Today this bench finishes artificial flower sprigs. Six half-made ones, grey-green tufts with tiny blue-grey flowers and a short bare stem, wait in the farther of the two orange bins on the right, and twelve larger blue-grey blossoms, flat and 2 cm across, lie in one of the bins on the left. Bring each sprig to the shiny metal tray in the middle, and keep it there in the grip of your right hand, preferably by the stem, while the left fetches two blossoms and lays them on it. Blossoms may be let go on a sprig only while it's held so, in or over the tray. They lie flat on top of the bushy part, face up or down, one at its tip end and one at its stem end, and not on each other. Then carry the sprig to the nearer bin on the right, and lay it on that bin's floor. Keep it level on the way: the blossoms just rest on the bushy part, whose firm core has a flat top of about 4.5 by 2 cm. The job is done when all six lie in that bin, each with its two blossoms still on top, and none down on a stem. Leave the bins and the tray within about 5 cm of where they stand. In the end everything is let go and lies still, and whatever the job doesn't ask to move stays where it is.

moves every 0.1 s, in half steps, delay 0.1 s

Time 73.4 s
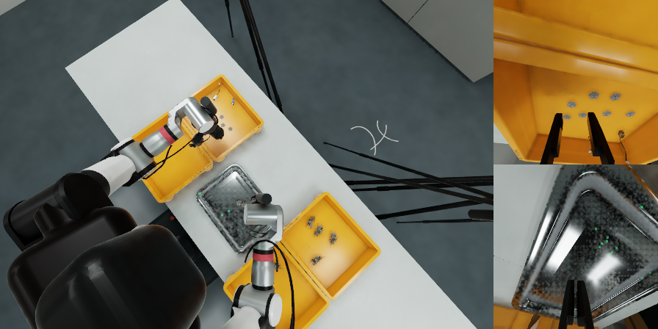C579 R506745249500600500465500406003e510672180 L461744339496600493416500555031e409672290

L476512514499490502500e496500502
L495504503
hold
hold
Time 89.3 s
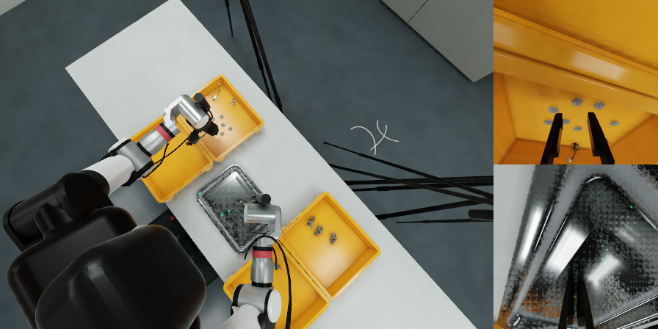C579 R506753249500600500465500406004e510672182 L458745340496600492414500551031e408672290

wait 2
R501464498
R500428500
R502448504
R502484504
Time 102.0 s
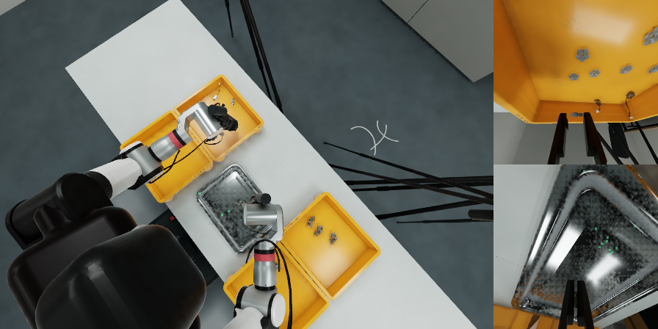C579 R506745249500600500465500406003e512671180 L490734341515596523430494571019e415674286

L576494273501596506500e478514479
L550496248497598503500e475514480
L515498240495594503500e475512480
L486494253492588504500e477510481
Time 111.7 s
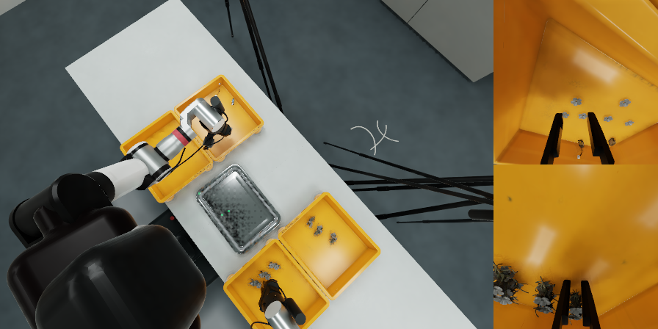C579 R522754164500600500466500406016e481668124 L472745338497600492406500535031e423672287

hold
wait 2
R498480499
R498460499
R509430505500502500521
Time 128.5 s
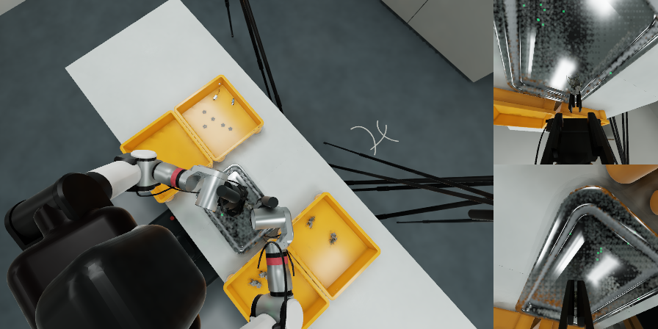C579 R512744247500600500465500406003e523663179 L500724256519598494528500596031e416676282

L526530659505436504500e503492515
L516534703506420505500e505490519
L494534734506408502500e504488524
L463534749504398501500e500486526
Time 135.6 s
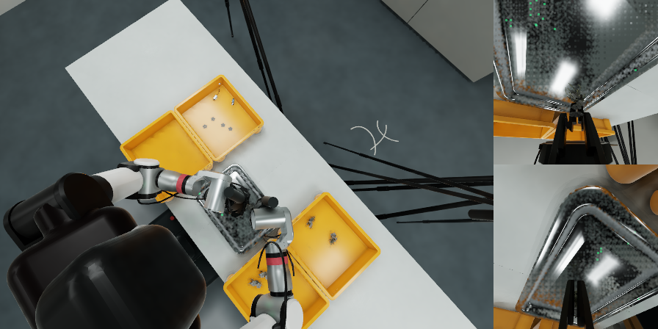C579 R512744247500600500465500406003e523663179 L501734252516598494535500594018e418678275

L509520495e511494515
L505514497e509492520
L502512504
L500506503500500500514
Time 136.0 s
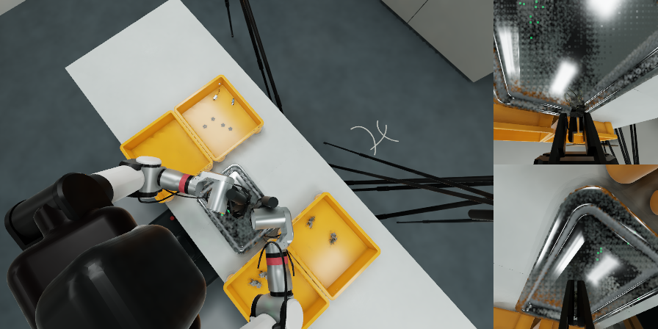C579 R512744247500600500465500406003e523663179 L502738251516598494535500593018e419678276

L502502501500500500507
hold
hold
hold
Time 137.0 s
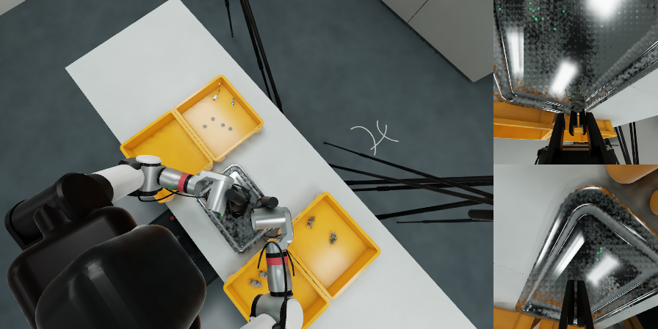C579 R512744247500600500465500406003e523663179 L501731251515599494535500594028e419677278

L484400528501484498500e498486534
L475406552501468498500e487486538
L482448540501478498500
L495486512
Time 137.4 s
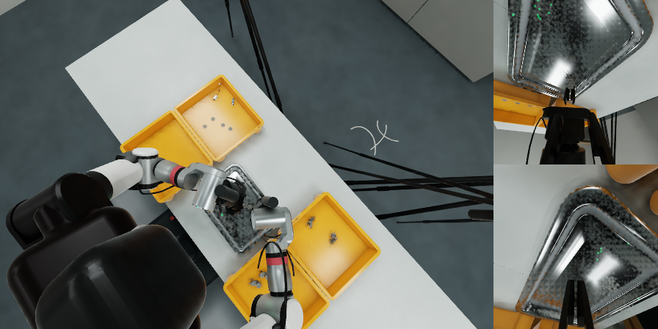C579 R512744247500600500465500406003e523663179 L498713258517598497522500598032e418675283

hold
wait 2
L500504513e499500502
L504512545505496504500e499498504
L509526593509490508500e500494510
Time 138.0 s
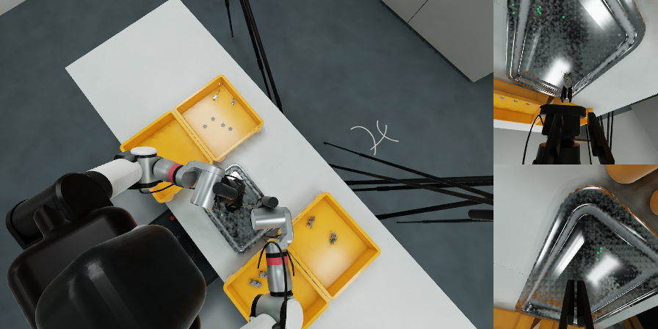C579 R512744247500600500465500406003e523663179 L498715261516599497521499598032e417674284

L507534636512484507500e497492516
L495540670512482510500e493490521
L473548690511480515500e492488522
L448550701509476515500e491488524
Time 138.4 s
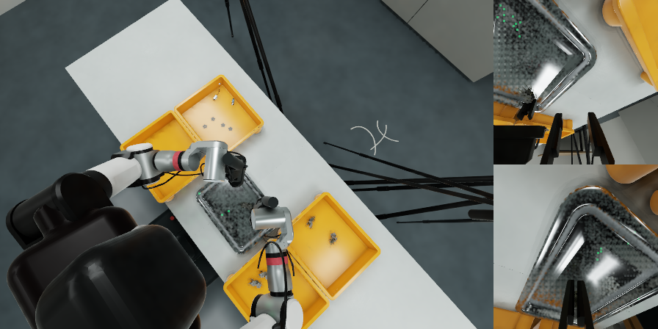C579 R512744247500600500465500406003e523663179 L497724294508599507510492599032e416673287

L424550699506476515500e488486524
L398550686501476514500e487486525
L383550660497478513500e487486523
L375550630493480512500e487486523
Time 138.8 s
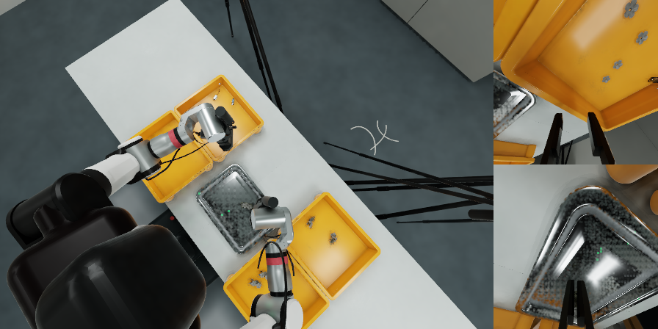C579 R512744247500600500465500406003e523663179 L477734332496599510496490599032e414670292

L377548595488482508500e486488520
L391540569489484504500e489488517
L412534544489486501500e490490512
L433526525492492501500e492492509
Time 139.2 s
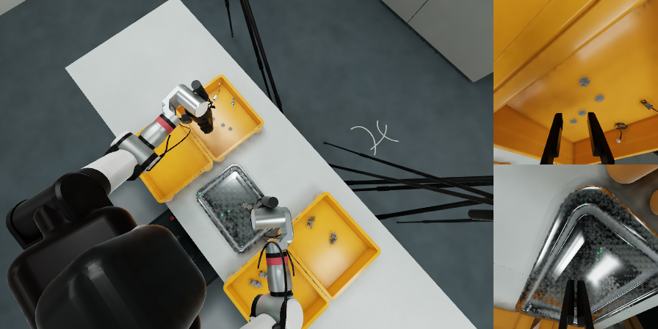C579 R512744247500600500465500406003e523663179 L454743348491600501486498599032e412668295

L461514512494496501500e495496506
L486506504e499498504
hold
L503498503
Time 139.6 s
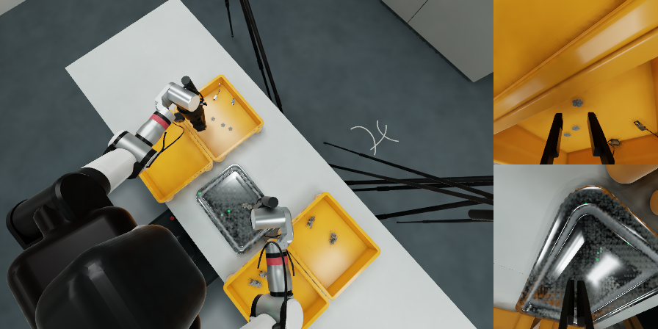C579 R512744247500600500465500406003e523663179 L449745349491600498484500599032e411667296

hold
hold
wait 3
R502500494e499502494
R511496478499502504499e499506476
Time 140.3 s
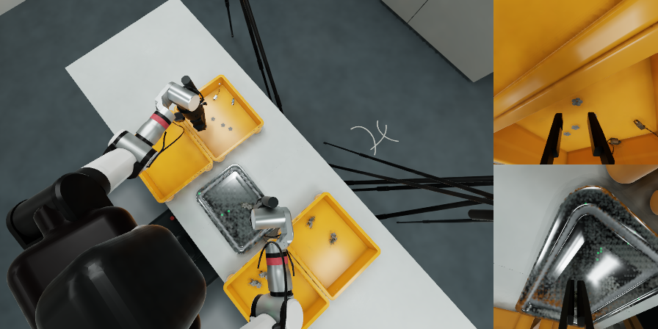C579 R512744247500600500465500406003e523663177 L450745349491600498484500599032e411667296

R525492454501506508499e501508449
R544486428501508511499e503508422
R556480404502506510499e498504405
R567474387502506507498e494498391
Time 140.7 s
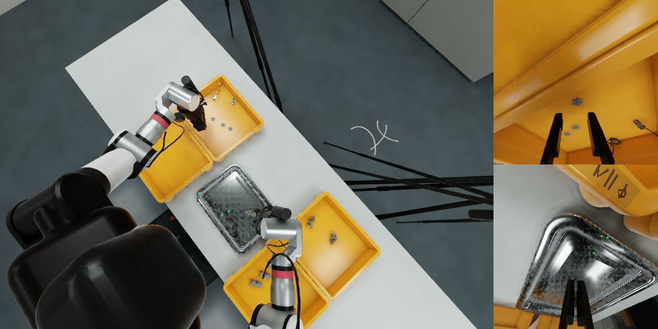C579 R520741234493600502463499407003e522664164 L450745349491600498484500599032e411667296

R574468369502506501499e489490387
R578460362500504497499e485480386
R572454360498500493499e483472395
R563450370498496490499e483468408
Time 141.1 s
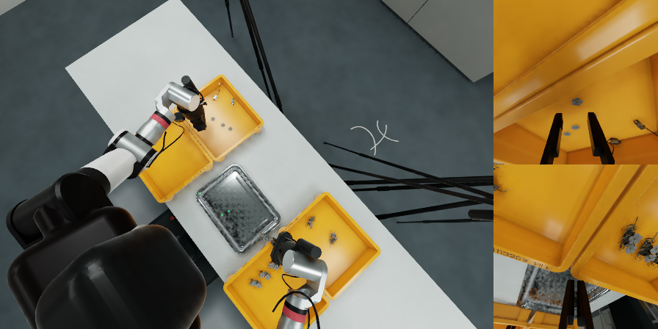C579 R535733207494600503462501407003e520661144 L450745349491600498484500599032e411667296

R550454386495494491499e484468425
R539462413495494493499e489472444
R522476448497496495499e494480466
R508490478e497492485
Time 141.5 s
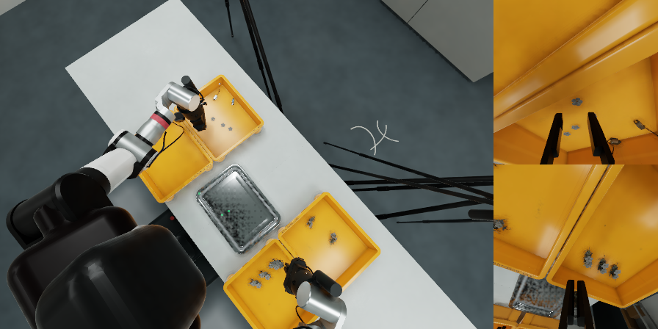C579 R544725190500600500466500406003e518656132 L450745349491600498484500599032e411667296

R501498493
R501500496
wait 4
R509504495e500502500
R527518483501502498499e493508502
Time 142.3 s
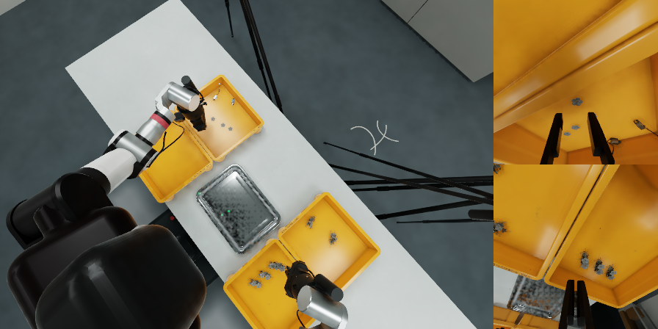C579 R544725188500600500467500406003e517656131 L450745349491600498484500599032e411667296

R545538467e488516505
R553556448503502500499e482520506
R550568430e479524506
R535572417e476524506
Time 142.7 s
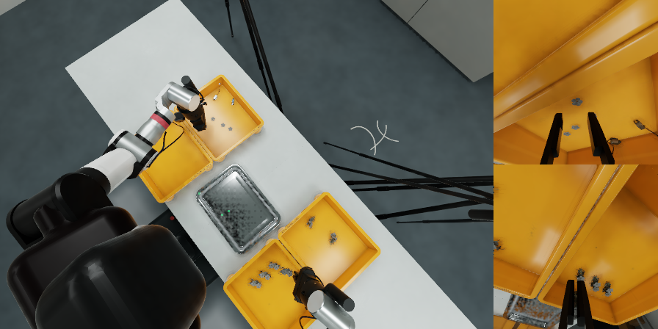C579 R555735178502600502468502405003e515659132 L450745349491600498484500599032e411667296

R516570417497502503499e478522505
R502558432e484518507
R496538458e489512504
R496516483e497504503
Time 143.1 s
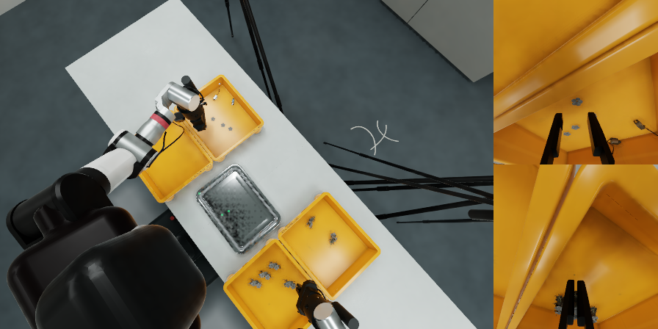C579 R557746164501600500467501406003e511662132 L450745349491600498484500599032e411667296

R498504499
hold
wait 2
R499514502
R499526502
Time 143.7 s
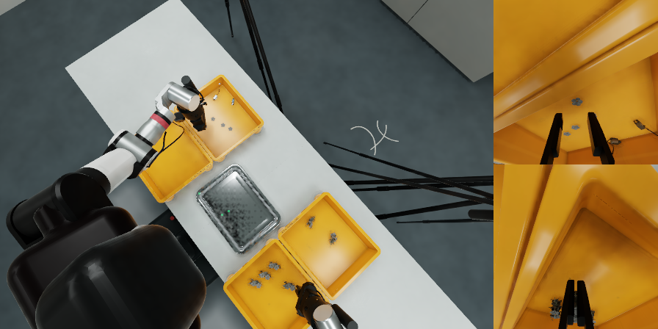C579 R557748163501600501466501406003e511663133 L450745349491600498484500599032e411667296

R496530502
R497526503
R497520503
R499514504
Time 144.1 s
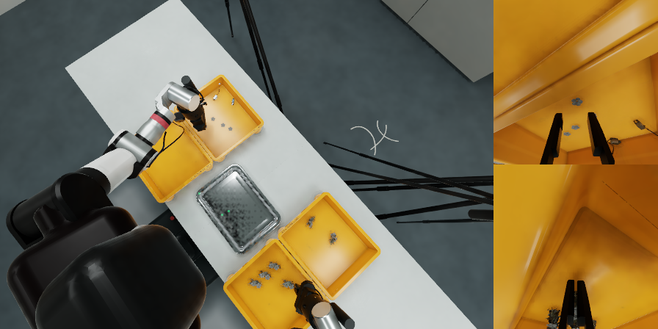C579 R557753163501600501466501406003e511664135 L450745349491600498484500599032e411667296

R500508503499500502515
R499502502499500502515
R497502503499498502510
hold
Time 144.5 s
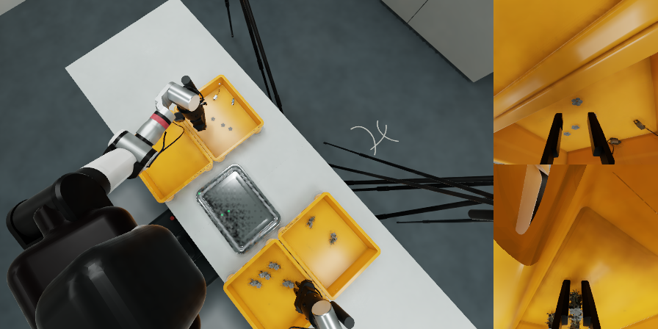C579 R557754163500600500466500406016e512664136 L450745349491600498484500599032e411667296

hold
hold
hold
R500480500
R500462500
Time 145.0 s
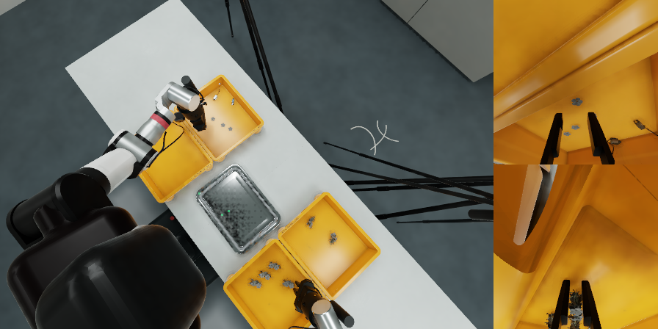C579 R556753164499600500467499406016e512664135 L450745349491600498484500599032e411667296

R506430505501502498520
R507406511501502498520
R517400532500484497511
R521406553500466497500
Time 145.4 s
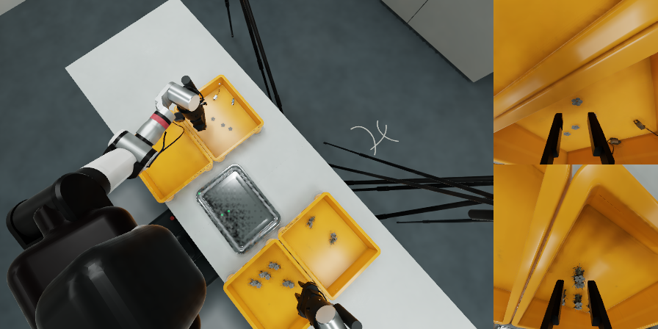C579 R557736167499600499470499405036e514660132 L450745349491600498484500599032e411667296

R526412576501460498500
R527416580501460498500e572452536
R520450551501476498500e549462520
R513482513500494497500
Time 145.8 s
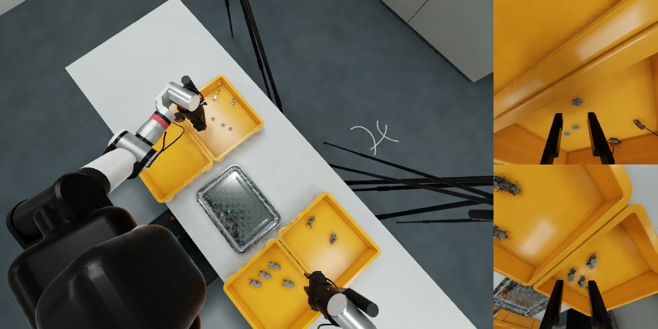C579 R562721181500600501495501400036e523654136 L450745349491600498484500599032e411667296

R498500499
hold
hold
hold
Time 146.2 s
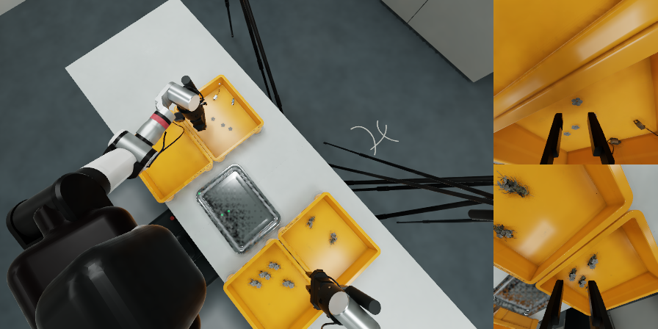C579 R562721181500600500495500400036e525653137 L450745349491600498484500599032e411667296

R504504508500496500500e503500505
R511518530505488497500e508506522
R519536562512474495500e512514541
R520550592515462491500e514518561
R523554613514454486500e519516578
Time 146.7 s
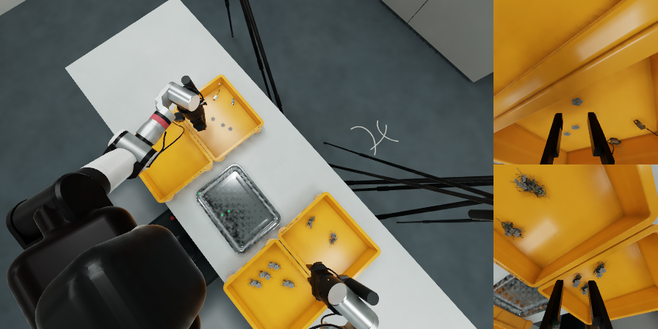C579 R565728192504600508513507401036e527655145 L450745349491600498484500599032e411667296

R527552624514446483500e518512588
R530546626512442479500e518506595
R533536626509440474500e513500594
R531522616506442471500e510494589
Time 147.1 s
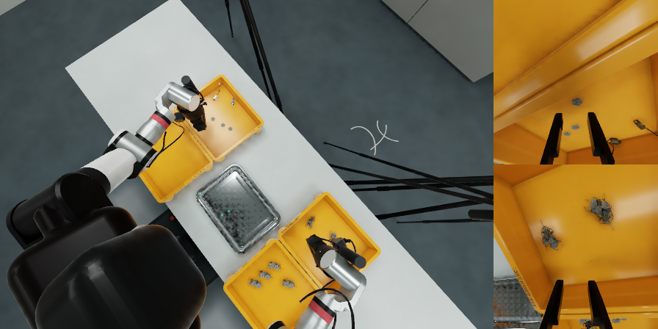C579 R572738217513597520553510416036e530656162 L450745349491600498484500599032e411667296

R529510599502450473500e507490576
R524504574499460479500e504488561
R514500546500476487500e502492538
R506498518499490494500e501498514
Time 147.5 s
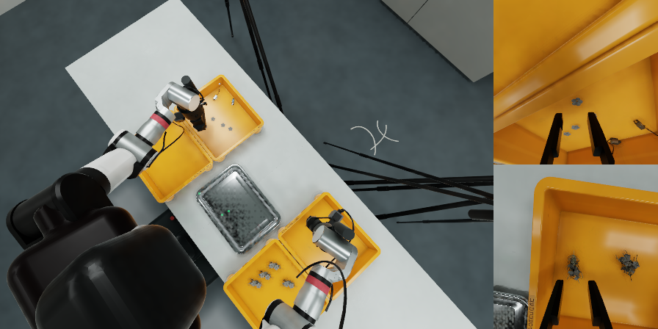C579 R577739232522594526576501435036e531655174 L450745349491600498484500599032e411667296

R501500506
hold
hold
hold
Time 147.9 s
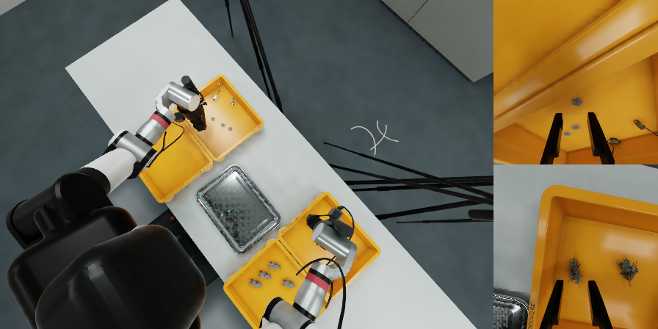C579 R577739233522594526577500436036e531655174 L450745349491600498484500599032e411667296

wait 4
R500512500505500497505
R502524501508500494505
R500530497509500492500
R499526502508500494500
R497528497
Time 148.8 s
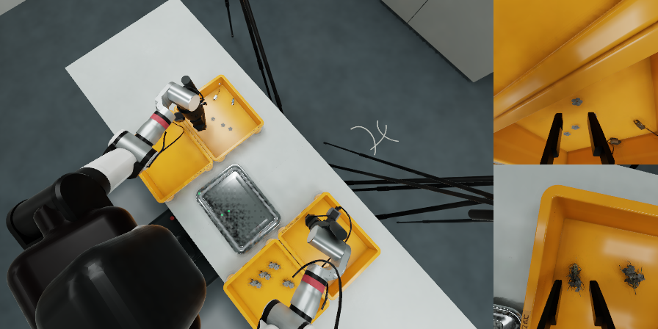C579 R577744234527591532577500437040e529657173 L450745349491600498484500599032e411667297

R498530499
R500532497
R500528500
R499522502
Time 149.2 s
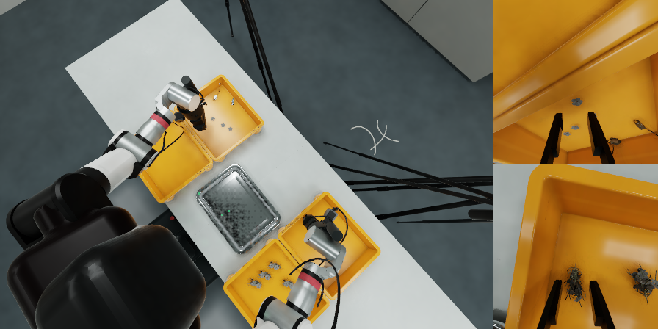C579 R578750233527591532577499436040e527659175 L450745349491600498484500599032e411667297

R499516502
R500512503
R500506503503500500469
R499500502503500500469
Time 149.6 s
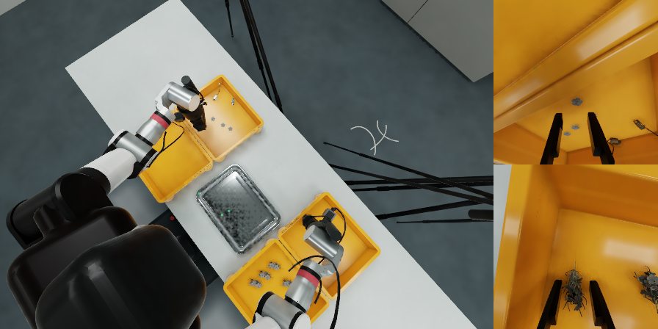C579 R577752234527591532577500437028e527659177 L450745349491600498484500599032e411667297

R498500499500500500482
R503500497500502500488
R503500497500502500488
R503500497500502500488
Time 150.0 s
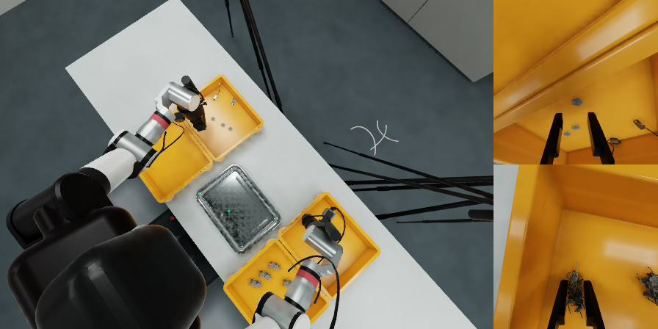C579 R577752234527591533577500437022e527659176 L450745349491600498484500599032e411667297

R503482497
R501464498
R494432501
R486408501
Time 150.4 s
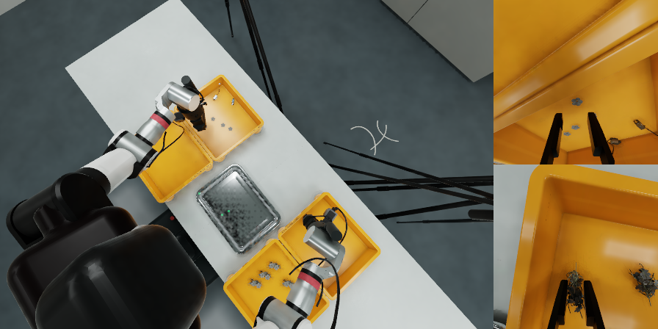C579 R576745234527591532577500436022e528658172 L450745349491600498484500599032e411667297

R466402506501516498490
R444408511500532500490
R426414514500534500490
R425416516501536498490
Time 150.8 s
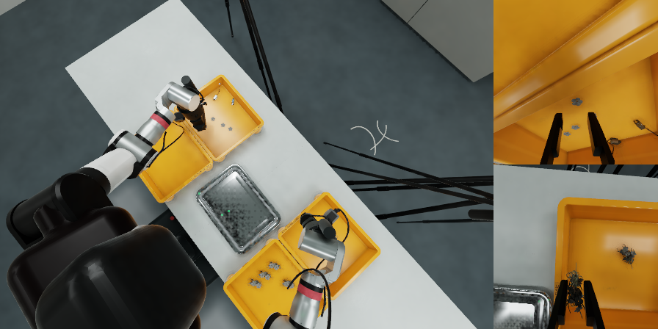C579 R566726235532591526562500422022e530657165 L450745349491600498484500599032e411667297

R419420516501536498490
R417422519501534498490
R417420522503534500490
R418416523503536500490
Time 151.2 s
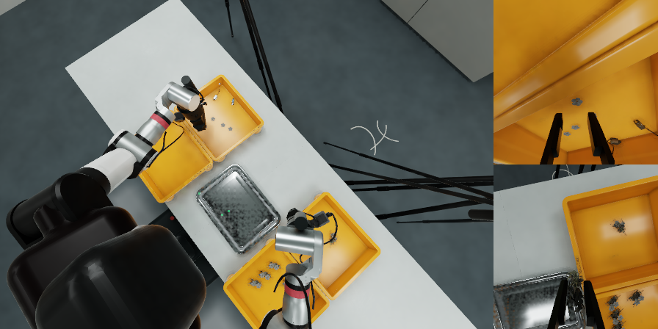C579 R549710237539591515538499407022e529658167 L450745349491600498484500599032e411667297

R452448517503520500490e511484530
R487484513e516482506
R504500498
hold
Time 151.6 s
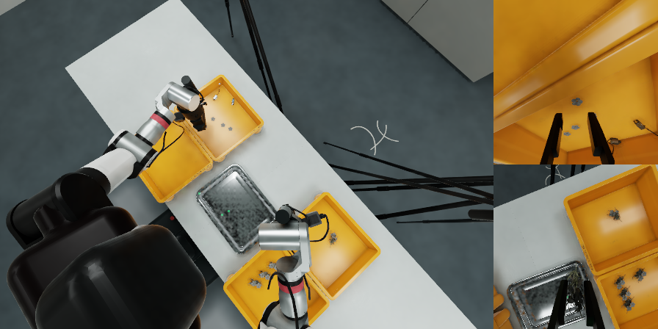C579 R543703239540591512529500404022e529657172 L450745349491600498484500599032e411667297

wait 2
R496508502500504500490e496504502
R485534509500514503490e484518510
R466572516499528507490e467536522
R445604517498538509490e447548529
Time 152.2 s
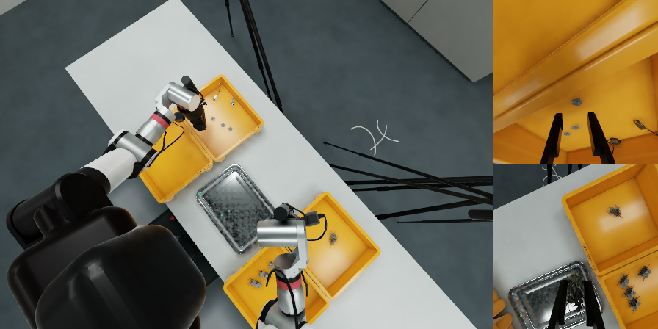C579 R541710241540591508518501402022e525661174 L450745349491600498484500599032e411667297

R426620517496542507490e432554535
R408628514496544505490e420556537
R396624510496542502490e414550538
R390612508496536499490e411542535
